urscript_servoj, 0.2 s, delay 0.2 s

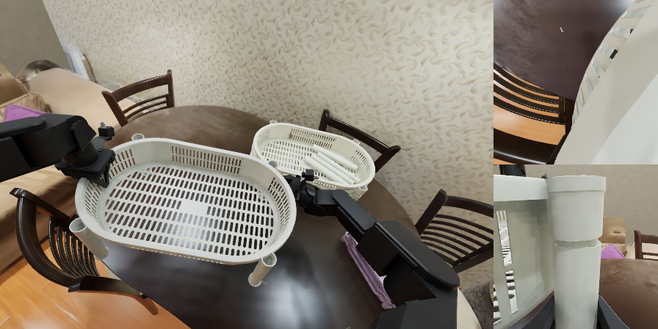R joints -59 54 72 -64 -57 57 -33, 515 -256 254, 38 91 15, 92 -38 -2, 26. L joints 106 -37 -107 89 114 34 -76, 502 186 292, 1 -11 -99, -26 -96 10, 10. Camera 103 -52 776, 67 -20 -71, -15 -98 14
servoj([-1.0358, 0.9457, 1.2517, -1.1165, -0.9933, 0.9922, -0.5787]) # right
rq_move(188) # right
servoj([1.8480, -0.6481, -1.8640, 1.5597, 1.9959, 0.5912, -1.3228]) # left
rq_move(228) # left

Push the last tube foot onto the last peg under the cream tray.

servoj([-1.0478, 0.9451, 1.2480, -1.1172, -0.9878, 0.9991, -0.5964]) # right
rq_move(255) # right
servoj([1.8587, -0.6433, -1.8928, 1.5602, 2.0148, 0.5821, -1.3152]) # left
rq_move(255) # left
